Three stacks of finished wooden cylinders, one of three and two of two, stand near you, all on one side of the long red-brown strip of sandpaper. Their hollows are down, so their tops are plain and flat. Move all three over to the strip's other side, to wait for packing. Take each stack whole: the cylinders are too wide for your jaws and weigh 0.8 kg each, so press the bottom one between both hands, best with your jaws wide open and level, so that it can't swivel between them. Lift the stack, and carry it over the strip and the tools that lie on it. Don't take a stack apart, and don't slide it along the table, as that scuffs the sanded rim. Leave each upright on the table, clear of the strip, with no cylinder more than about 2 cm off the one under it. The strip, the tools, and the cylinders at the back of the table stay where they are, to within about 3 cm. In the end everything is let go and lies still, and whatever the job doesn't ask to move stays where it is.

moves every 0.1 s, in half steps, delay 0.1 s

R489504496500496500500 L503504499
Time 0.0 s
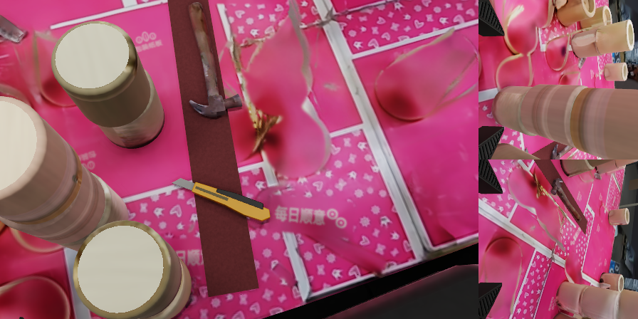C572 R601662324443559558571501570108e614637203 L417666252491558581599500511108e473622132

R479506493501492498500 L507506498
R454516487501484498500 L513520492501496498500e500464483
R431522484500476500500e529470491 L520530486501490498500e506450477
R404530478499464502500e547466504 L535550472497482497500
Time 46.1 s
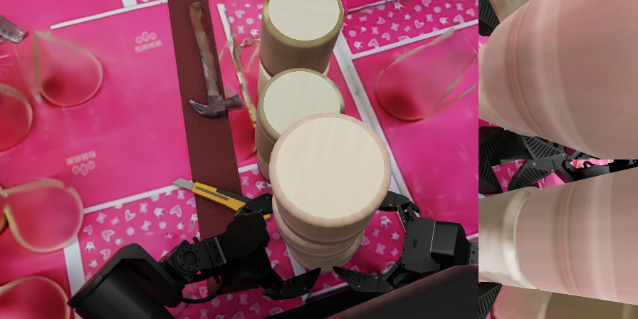C572 R537700283419553524529500596107e640615217 L532703283578555529536499407108e428651200

R485500505504500506490 L531476503506506489490e519510500
R485492505504500508490e489514494 L532468501507506488490
R484492503502498505490 L532468499507504488490
R500500500500500500490 L500500500500500500490
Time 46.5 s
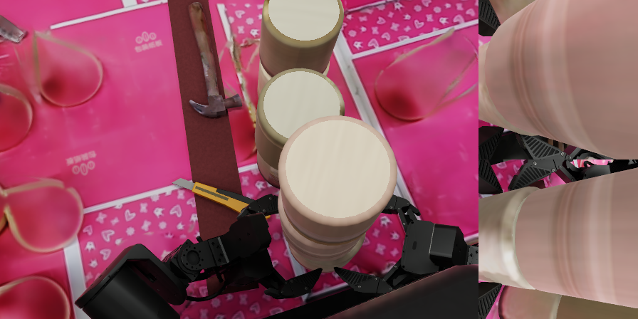C572 R540704283420554525530500595107e640617216 L534705283580553529534500406108e430652200

R500500500500500500490 L500500500500500500490
R496482501 L499498502501500498482
R495480502 L501498503501500498482
R493484502 L501498503500500500482
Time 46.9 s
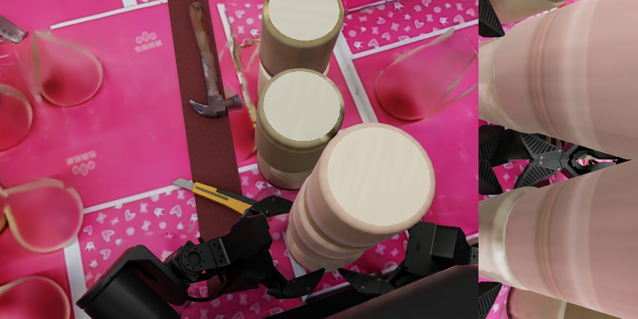C572 R541705283421555525531500595106e640616216 L534705283580553529534500406106e430653200

R491486501
R490486503
R490486503
R490486503
R491486501501498503514 L501498503502500501514
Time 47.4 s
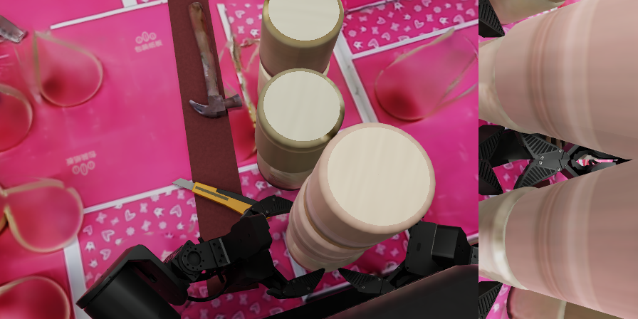C572 R541705283421555525531500595106e640616216 L534705283580553528534499406106e430653200

R491486501 L499496502
R494488500502498505500 L497496501
R503500497 L496496501
R508504495501498503500 L489496500503502499500
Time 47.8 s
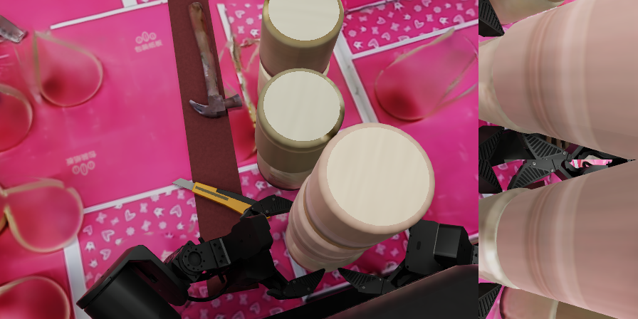C572 R540702283419553525530500596108e640615216 L534705283580553529534500406107e429652199

R514506490501498504500 L484494498
R533510486 L465496492
R549516482 L452492487
R557518482496500492500 L443480481
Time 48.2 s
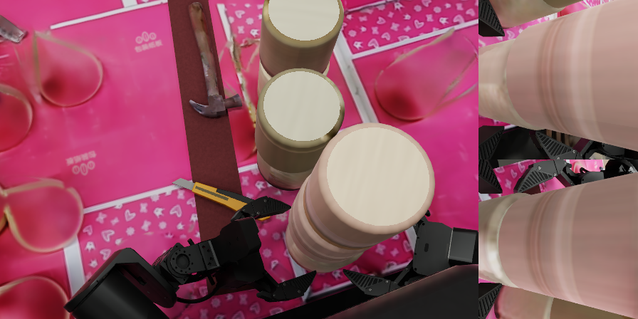C572 R543699282416548525528499596108e641614216 L528703281580552528533501406107e425649197

R557514482496500492500 L437468479
R545512487 L452472485
R534516489498500495500 L469480491
R522516493 L488488493
